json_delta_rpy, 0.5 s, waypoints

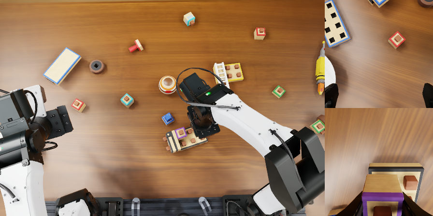R 245 -90 50, -1 1 -100, -95 -30 1, 31. L 235 329 195, 48 14 -86, 28 -96 0, 85. Camera 33 30 903, 31 0 -95, -2 -100 0

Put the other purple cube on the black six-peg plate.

{"right": {"position": {"x": -0.9, "y": -1.0, "z": -4.5}, "rotation": {"roll": -0.7, "pitch": 0.5, "yaw": 0.0}, "grip": 0.21}, "left": {"position": {"x": 0.2, "y": 0.0, "z": 1.1}, "rotation": {"roll": 0.1, "pitch": 0.0, "yaw": 0.2}, "grip": 0.89}}
